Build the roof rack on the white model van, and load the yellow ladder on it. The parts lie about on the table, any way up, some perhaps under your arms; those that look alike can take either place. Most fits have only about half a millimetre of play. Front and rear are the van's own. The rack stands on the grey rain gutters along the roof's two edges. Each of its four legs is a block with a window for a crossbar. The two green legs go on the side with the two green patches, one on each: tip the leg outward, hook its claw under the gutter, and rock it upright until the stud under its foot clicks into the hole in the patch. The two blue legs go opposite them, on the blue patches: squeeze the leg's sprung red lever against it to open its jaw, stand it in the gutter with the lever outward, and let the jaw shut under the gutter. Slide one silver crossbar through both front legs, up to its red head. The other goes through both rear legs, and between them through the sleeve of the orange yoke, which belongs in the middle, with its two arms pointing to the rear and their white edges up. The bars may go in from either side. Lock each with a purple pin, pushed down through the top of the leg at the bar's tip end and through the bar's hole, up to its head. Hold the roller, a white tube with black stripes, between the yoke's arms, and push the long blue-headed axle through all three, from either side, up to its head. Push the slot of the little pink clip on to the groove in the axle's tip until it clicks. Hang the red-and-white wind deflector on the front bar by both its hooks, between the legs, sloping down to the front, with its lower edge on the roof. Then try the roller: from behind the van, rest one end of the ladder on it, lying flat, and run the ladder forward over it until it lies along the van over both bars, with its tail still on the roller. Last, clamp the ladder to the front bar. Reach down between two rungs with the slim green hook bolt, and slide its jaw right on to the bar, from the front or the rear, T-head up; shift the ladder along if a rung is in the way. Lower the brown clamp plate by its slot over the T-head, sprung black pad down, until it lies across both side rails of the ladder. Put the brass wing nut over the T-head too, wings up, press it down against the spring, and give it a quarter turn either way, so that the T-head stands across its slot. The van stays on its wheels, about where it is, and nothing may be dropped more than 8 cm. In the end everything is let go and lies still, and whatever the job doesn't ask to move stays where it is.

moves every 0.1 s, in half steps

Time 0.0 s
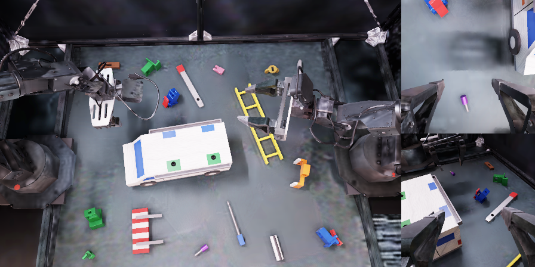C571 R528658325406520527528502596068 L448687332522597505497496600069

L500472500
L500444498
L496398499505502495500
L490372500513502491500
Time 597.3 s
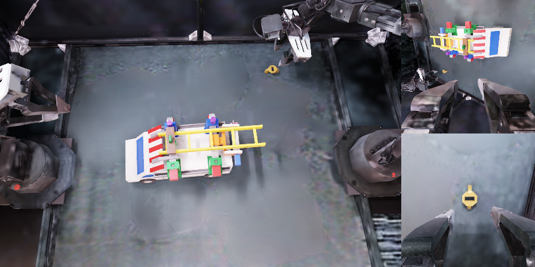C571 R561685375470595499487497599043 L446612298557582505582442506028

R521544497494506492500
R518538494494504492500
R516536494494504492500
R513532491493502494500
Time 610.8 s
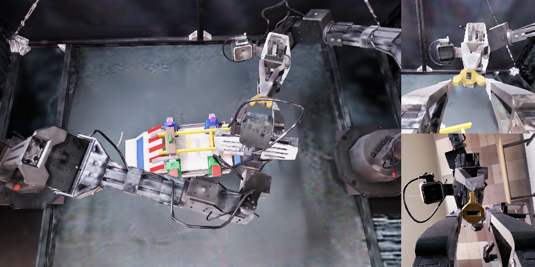C571 R534633315453487413514597478025 L534635315523517596404518520046

L500500500502500500460
L500500500500500500460
L500502500500500500460
L500502500500498500460
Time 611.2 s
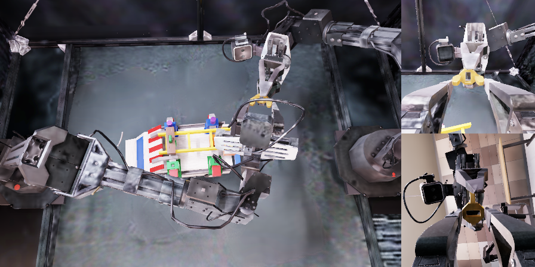C571 R534633315453487413514597478025 L534635315524517596404518521043

hold
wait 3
R500500500500500498514
R502500500500500498510
R501500502500500500508
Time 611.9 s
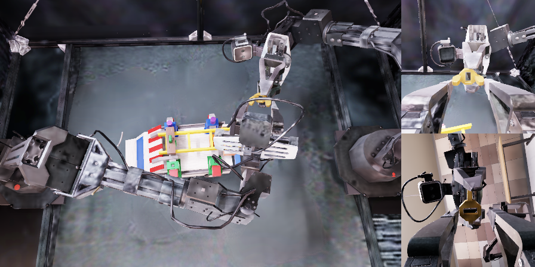C571 R534633314454487412515597478034 L533634315523517596404519519043

L504506499
L504508499
L504506501
R502502509 L502504500
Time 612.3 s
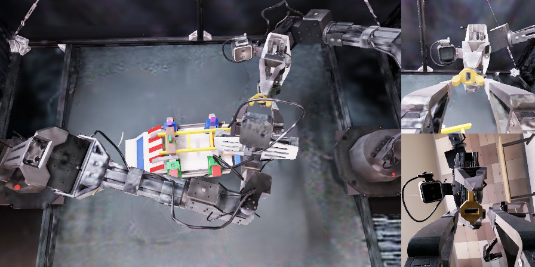C571 R534633314454487412515597478034 L533634315523517596404519519043

R506502516
R510504525
R511506530
R510506527
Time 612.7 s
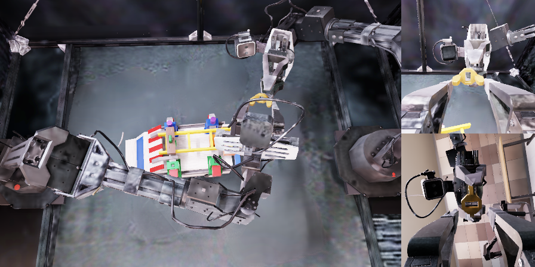C571 R536633318453487413515596478034 L534634315523517596404519520043

R506504524
R505504522
R505504520
R505504520
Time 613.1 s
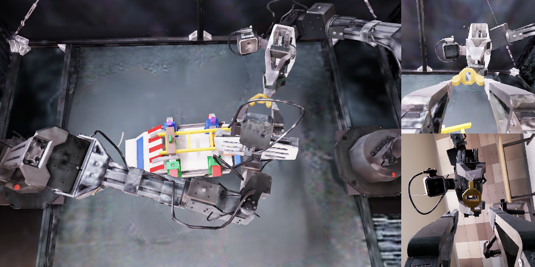C571 R538634320453487413515596478034 L534635315523517596404519520043

R505504520
R502504517
R500502510
R499502506
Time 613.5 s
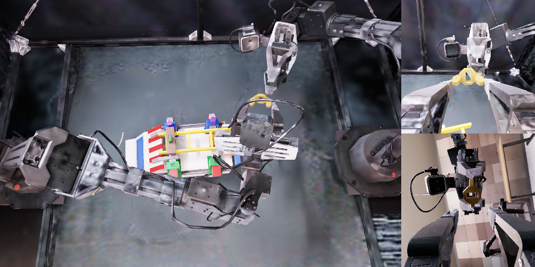C571 R539634322453487413515596478034 L533635315523517596404519520043

R497502505
R497502505
R497502505
R499502504
hold
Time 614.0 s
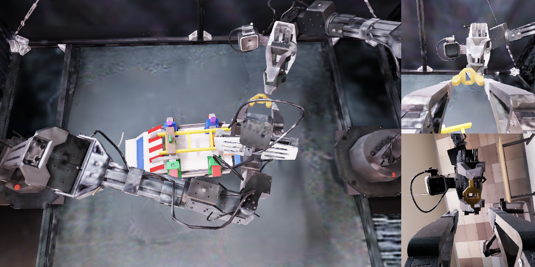C571 R538634323453487412515596478034 L533635315523517596404519520043

hold
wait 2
R500500500500500500533 L488498481493500502490
R500500500500500500533 L476498463487500503490
R500500500500500500520 L458498461472498503490
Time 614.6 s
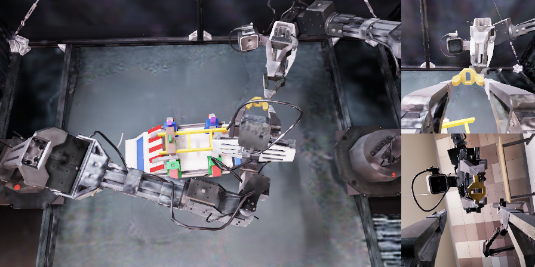C571 R538634323453487412515596478065 L531637313521522595403517517043

L449494465462500503490
R497474495506500499500 L443496480456498504490
R493450488513502499500 L441498490453496505490
R485448476527504498500 L442500494453496505490
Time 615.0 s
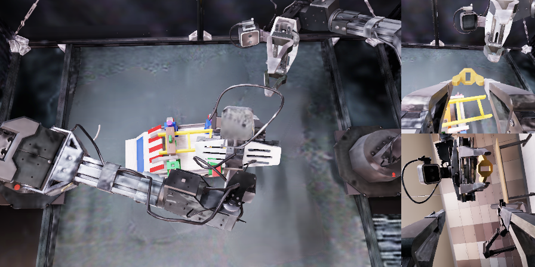C571 R538631323453490412516597480066 L524638308519543588402518513043

R480460462539506499500 L442504494453496507490
R476474455546506499500 L442504494453496505490
R475478453546504497500 L442506492453498507490
R474482454548504497500 L442506492453498507490
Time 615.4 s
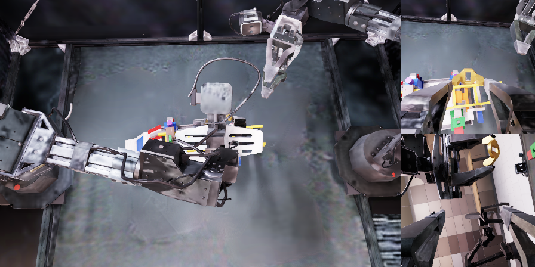C571 R534626316449515415516598508066 L512640307514569571401515504043

R474482454548506497500 L444506492453496505490
R474482456548506497500 L445508489453496505490
R474480456548506497500 L445510489455498505490
R474480456548506499500 L446510487455498507490
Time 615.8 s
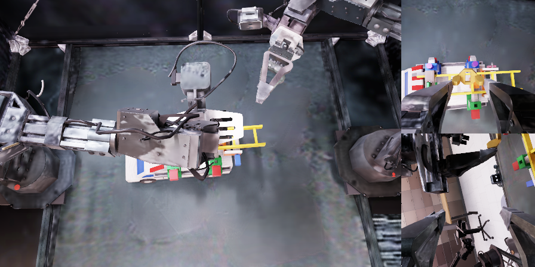C571 R530624310447537423519593532066 L504642306509585553401512498043

R476482457548508499500 L447508489453498507490
R475482459548508499500 L445510489453498507490
R475480461548508499500 L446510487453496505490
R473480460548506499500 L446510485453496505490
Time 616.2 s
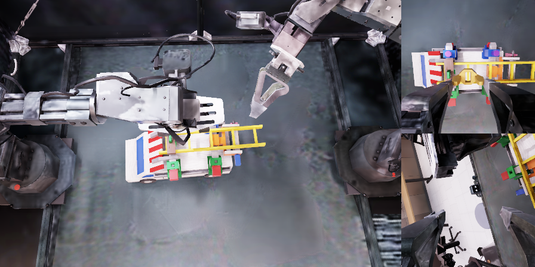C571 R526622303445560442523578559066 L493644305503597524400505492043

R473482460548506499500 L448512485453498507490
R474480463545506501500 L460536486462498505490
R477480468541506502500 L468562486470498503490
R479484476533506502500 L481562487479500501490
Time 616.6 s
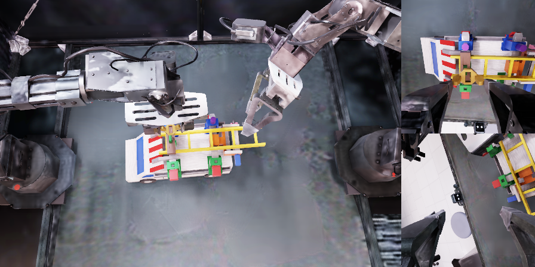C571 R522620296445574461526560576066 L486651304500600504401500489043

R477482476536506503500 L490536489487502501490
R474478471543506502500 L498514493494500501490
R472478462545506501500 L499502494
R470480462547506501500 L501500494
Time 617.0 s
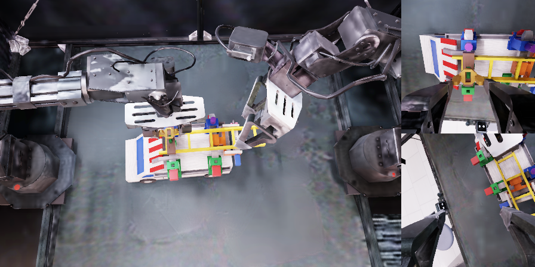C571 R519617292445582482529539587066 L485654303499600501401499489043

R470480464547506501500 L501500494
R469482466549508502500 L501500494
R470480464549508502500 L501500496
R470478464549506502500
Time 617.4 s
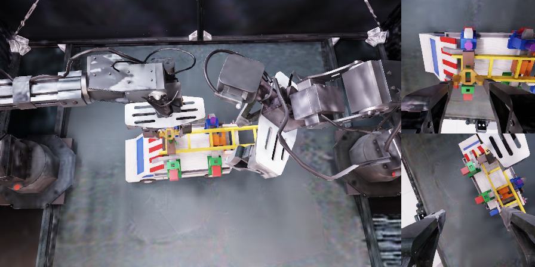C571 R515614285446584508532512594067 L485654303499600500401499489043

R470478464547508501500
R469476466547508503500
R479482476530506503500
R481482477528506505500
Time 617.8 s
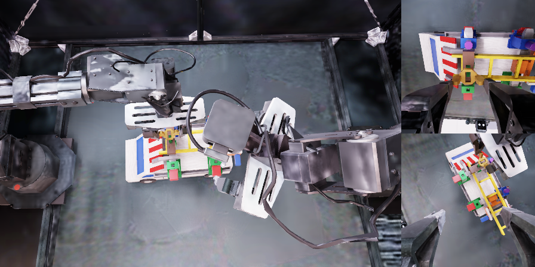C571 R511612280448580529535489593067 L485654303499600500401499489043

R482480483528508505500
R481482477528506505500
R488484481517504504500
R489484485516504504500
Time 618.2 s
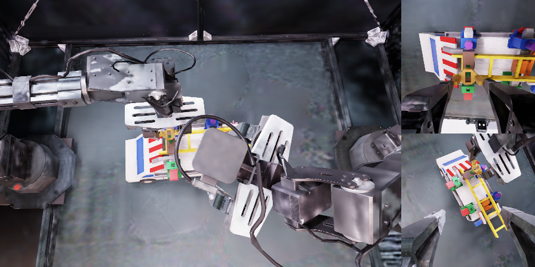C571 R509610277449576541537476590067 L485654303499600500401499489043

R491482487515504506500
R491486485516502504500
R492486484515500506500
R493486486513502505500
